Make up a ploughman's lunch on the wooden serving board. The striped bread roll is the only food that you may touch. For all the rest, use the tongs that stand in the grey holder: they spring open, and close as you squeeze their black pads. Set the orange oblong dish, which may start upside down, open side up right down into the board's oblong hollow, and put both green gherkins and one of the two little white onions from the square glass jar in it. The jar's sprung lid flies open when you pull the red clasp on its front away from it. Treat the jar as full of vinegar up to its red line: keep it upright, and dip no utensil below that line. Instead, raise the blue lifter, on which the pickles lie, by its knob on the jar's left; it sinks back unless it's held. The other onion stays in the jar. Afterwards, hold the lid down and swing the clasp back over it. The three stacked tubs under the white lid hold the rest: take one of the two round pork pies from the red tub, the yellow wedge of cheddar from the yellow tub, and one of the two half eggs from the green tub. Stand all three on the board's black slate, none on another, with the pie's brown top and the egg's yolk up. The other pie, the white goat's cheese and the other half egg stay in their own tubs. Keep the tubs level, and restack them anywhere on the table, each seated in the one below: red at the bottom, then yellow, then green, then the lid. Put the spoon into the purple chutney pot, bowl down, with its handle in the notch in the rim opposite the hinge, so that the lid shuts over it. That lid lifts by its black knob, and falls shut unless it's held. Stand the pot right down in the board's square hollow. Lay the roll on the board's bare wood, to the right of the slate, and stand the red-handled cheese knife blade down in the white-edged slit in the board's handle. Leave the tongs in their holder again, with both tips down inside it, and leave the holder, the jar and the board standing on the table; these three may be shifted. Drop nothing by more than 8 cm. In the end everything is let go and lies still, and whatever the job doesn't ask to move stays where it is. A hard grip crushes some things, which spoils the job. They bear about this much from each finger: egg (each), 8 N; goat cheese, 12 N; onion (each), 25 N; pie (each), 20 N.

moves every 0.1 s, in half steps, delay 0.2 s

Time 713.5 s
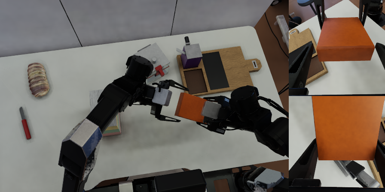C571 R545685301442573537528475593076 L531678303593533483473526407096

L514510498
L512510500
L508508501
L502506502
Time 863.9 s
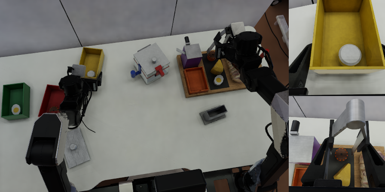C571 R570688371485552584598498519046 L443723353510546588599500488097

L500500502502502500463
L500498502502500500476
L500498502502500500479
L500498500500500500479
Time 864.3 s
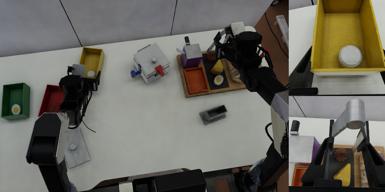C571 R570688371485552584598498519046 L443723354511545589599500488082

L500498500500502500479
L500464500
L500428500
L500434500
L499450506510500500490
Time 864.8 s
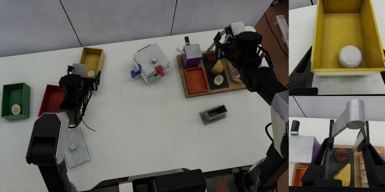C571 R570688371485552584598498519046 L443722354511548587599500488082

L499478504506500499490
L500490502
L500490502
L500490502
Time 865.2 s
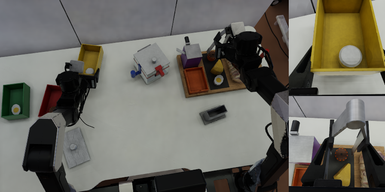C571 R570688371485552584598498519046 L443715354511546588599500488082

L500490502
L500490502
L500490502
L500492502
L500496500
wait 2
R499492471500498500500 L492488476
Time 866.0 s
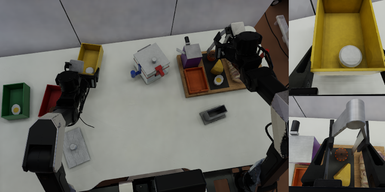C571 R570688371485552584598498519046 L443714354511546588599500487082

R498482443498494500500 L484478453
R496472426500492500500 L478468441
R495462420504492501500 L474470441500496502490
R494466416504492499500 L476476437
R494470418502492498500 L478480437
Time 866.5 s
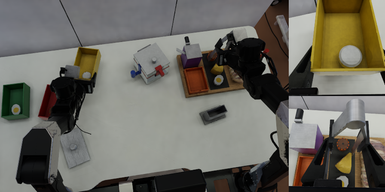C571 R570687362483554583598498521046 L441710346512545588599499487082

R494476418502492498500 L476484437
R494480416502490500500 L475484435
R496486418502490500500 L475488435
R496486418504492499500 L475488435
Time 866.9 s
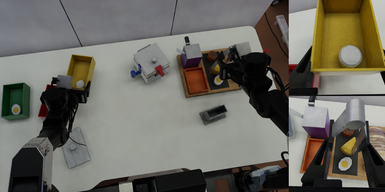C571 R569685348480554581597498526046 L437706334511545588599500488082

R494488416504492499500 L475490433
R494490416502492500500 L475492435
R496490416502490500500 L476494439498496500490
R497490420502492500500 L477498445
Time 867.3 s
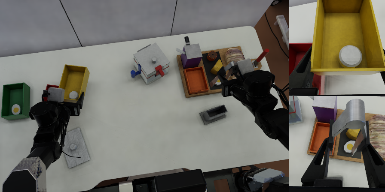C571 R569685334476555580595497531046 L433702322511545588599500488082

R498492429502492500500 L480502450
R495492446504494501500 L484504465
R497498457 L488508478
R496506463502496500500 L490512488
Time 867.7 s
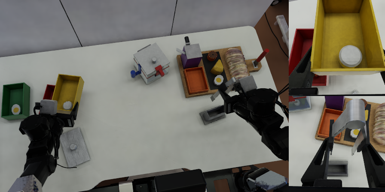C571 R568685321473555579594497535046 L429701313510545589599500489082

R498510467 L489514492
R498508473500496500500 L491510494
R500504478 L493510495
R499504480 L495510495
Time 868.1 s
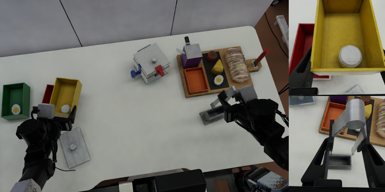C571 R568686315471555578593497537046 L428702310510545589599500489082

R501506482 L495510495
R499506482500496500500 L492510497
R499506482 L492510497
R500502488 L494508497
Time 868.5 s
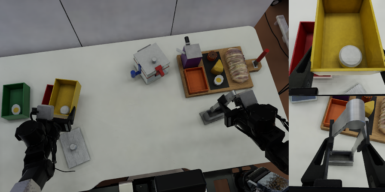C571 R568687312470555578593497537046 L427703310510545589599500489082

R501500494 L498508498
R502500498 L498508500
L498508500
L500508500
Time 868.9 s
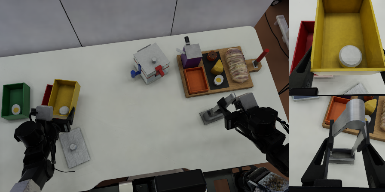C571 R567688310469555578592497539046 L426703309510545589599500489082

L500506500
L500504500
hold
hold
hold
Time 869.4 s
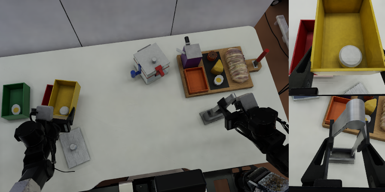C571 R567688310469555578592497539046 L426704309510546588599500489082

L471504503
L444508507
L444508509
L452506508500498498490
L458502507
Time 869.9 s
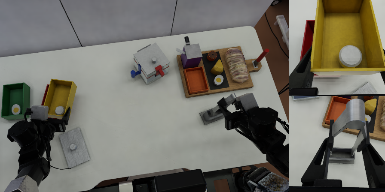C571 R567688310469555578592497539046 L420704310510546588599500488082

L454502506
L463504504
L477504502
L489508502
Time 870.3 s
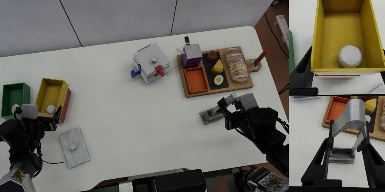C571 R567688310469555578592497539046 L413705311511545589599500488082

L498512502
L500514500
L500516500
L500516500
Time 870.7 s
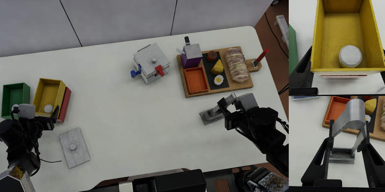C571 R567688310469555578592497539046 L411707312510545589599500489082

L500516500
L500512498
L500506498
L500504498
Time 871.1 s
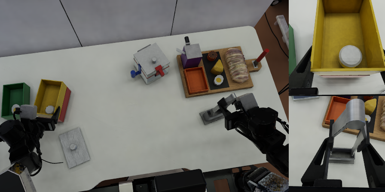C571 R567688310469555578592497539046 L411709312510545589599500488082

hold
hold
R498502498 L500502498498502500516
R499504496500502498500 L500502500498502500516
R497524495 L500502500498500500513
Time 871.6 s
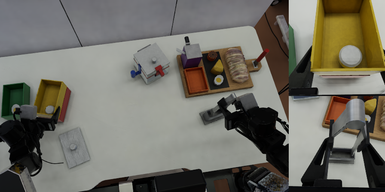C571 R568688310469555578592497538046 L411709312511544589599500488083

R495542495
R499550496 L496476485
R500546498 L493450470
R500542500 L487424467
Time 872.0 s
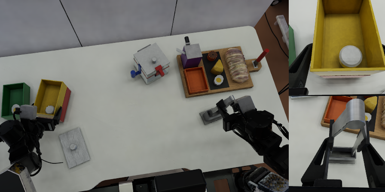C571 R567692309470554579593496538046 L411710311511546588599499487096

R498532500 L459442479505490505500
R498524500 L433472490504484503500
R498514500 L422492495502482500500
R500514500 L421500497500484500500
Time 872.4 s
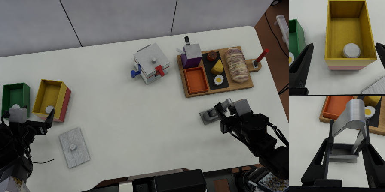C571 R568698309470554579593496538046 L406700307508545589600500491096

R500514500 L421500497498484500500
R498514500 L419500498498484500500
R498514500 L419504498500486500500
R498514500 L423510499500486500500
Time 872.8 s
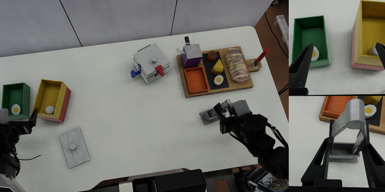C571 R567700309470554579593496538046 L391699306498545589600500502096

R500514500 L429514500500486500500
R500510500 L453508500500490500500
R498508500 L477518502
R498508502 L491528505500496500500
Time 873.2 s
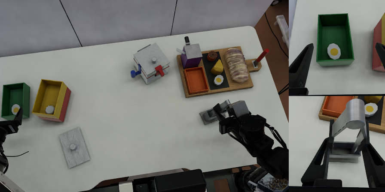C571 R567701309470554579593496538046 L378701306491545589599500510096

R498508502 L495536505
R500508500 L501536504
R500506500 L501526504500498500500
R500506500 L501520504
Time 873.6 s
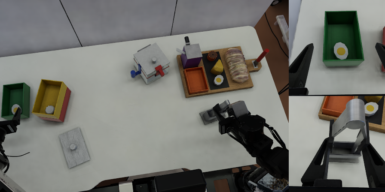C571 R567702309470554579593496538046 L375705306488545589599501513096

R498506500 L504520503
R498506500 L501520504
R498506500 L501520504498498498500
L501516504
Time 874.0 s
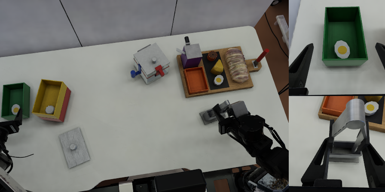C571 R567703309470555578593496538046 L374709307487544589599501514096

L504510503
L504504501
L504502501
hold
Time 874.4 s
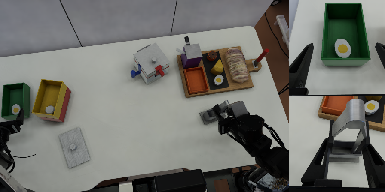C571 R567703309470555578593496538046 L374711307486545588599501515096

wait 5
L500518514
L499538528500502500500
L501556531
L502560527
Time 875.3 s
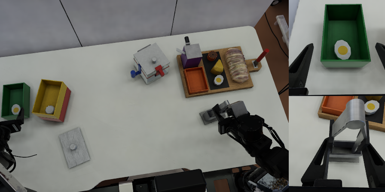C571 R567703309470555578593496538046 L374712309486544589599501515096

L499536516
L501520508
L499510504
L499504504500500502463
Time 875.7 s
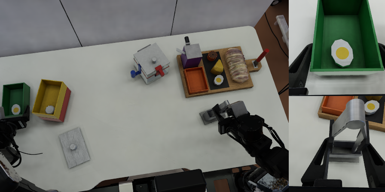C571 R567703309470555578593496538046 L374721313487545588599500514096

L500506502500500500463
L500504500500502500476
L500504500500502500479
L500504500500500500479
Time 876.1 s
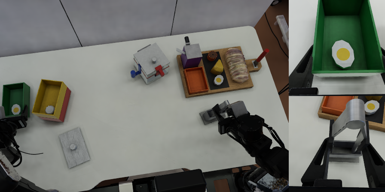C571 R567703309470555578593496538046 L374721314487545588599501515082

L500504500500500500479
L500468498
L500434498
L498440498
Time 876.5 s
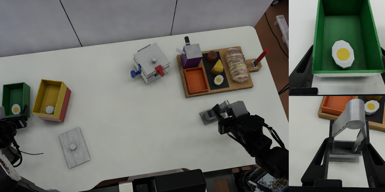C571 R567703309470555578593496538046 L374721314487545588599501514082

L493454503505500505490
L495478503
L498486502
L495482503505500505490
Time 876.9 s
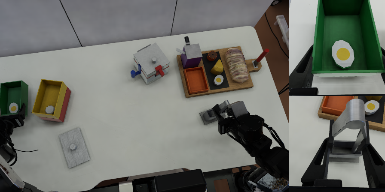C571 R567703309470555578593496538046 L375716313488547587599498514082

L495482503505500505490
L498486502
L498490500
L498494500
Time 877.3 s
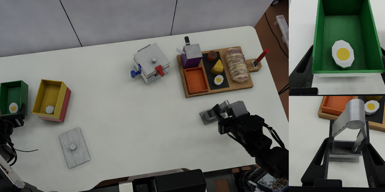C571 R567703309470555578593496538046 L375715314488546588599499514082

hold
hold
hold
R500500500500500500526 L514472498500506500490
R500500500500500500526 L529446499500512500490
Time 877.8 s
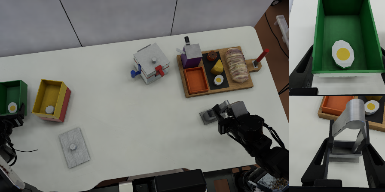C571 R567703309470555578593496538046 L374714314487545588599500514082

R500500500500500500515 L524444500502512502490
L528442501501512504490
L537446498498514500490
L535452500500512500490
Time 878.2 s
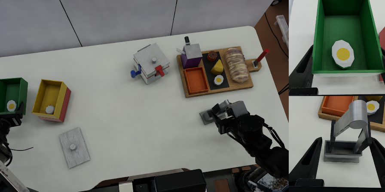C571 R567703309470555578593496538071 L378706313493545589600500508082

L534446502504514503490
L539454499500516500490
L537458498500516500490
R503498494504502503500 L532462501502512502490
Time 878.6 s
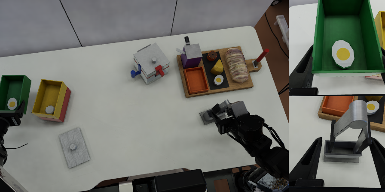C571 R567703309470555578593496538071 L384697312500545589600500500082

R506494489505502505500 L530472503500510500490
R507492485505500505500 L530480503498510500490
R504490489505500505500 L524482502500510500490
R504490490505502505500 L520488501500508500490
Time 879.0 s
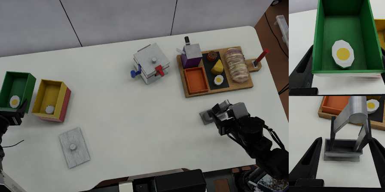C571 R568703308470554579593497537071 L390690312507545589600500492082

R504492490506502503500 L515498505
R504490489508502503500 L515506507
R504490487507500505500 L515512509
R504490487505500507500 L515514509
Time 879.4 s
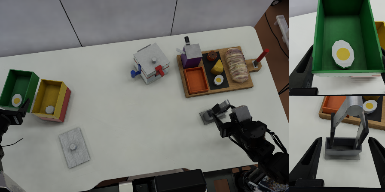C571 R568702307470551581593498536071 L393688313510545589599501488082

R506490489505502505500 L513512508
R503492492 L509508506
R501496496 L506506503
L504506501
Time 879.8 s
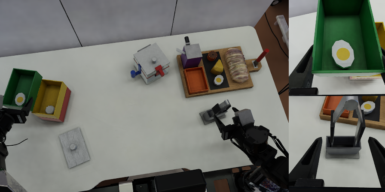C571 R569701305469547583594500535071 L395689314510545589599501488082

L502506500
L502504500
hold
hold
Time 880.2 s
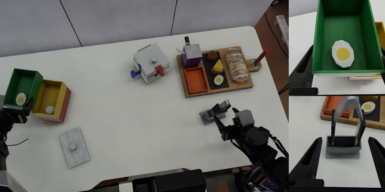C571 R569701304469547583594500535071 L395690314510545589599501488082

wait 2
L529506497
L556510493
L556504491
L548498492
L541498495
L544500493
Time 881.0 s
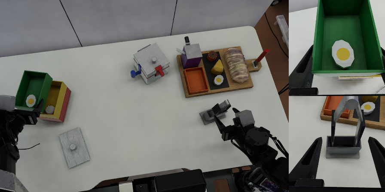C571 R569701304469547583594500535071 L403692313511546588599500488082

L538498494
L525496496
L513502498
L502508500
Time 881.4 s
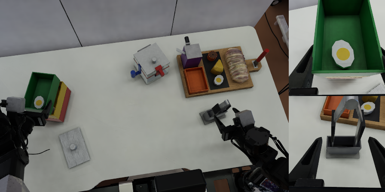C571 R569701304469547583594500535071 L410693312511546588599500488082

L500512500
L500514500
L500516500
L500516500
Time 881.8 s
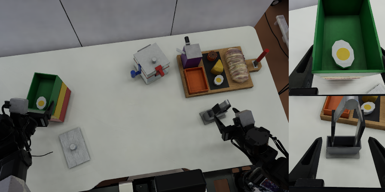C571 R569701304469547583594500535071 L411694312511545589599501487082

L498512500
L500506500
L500504500
hold
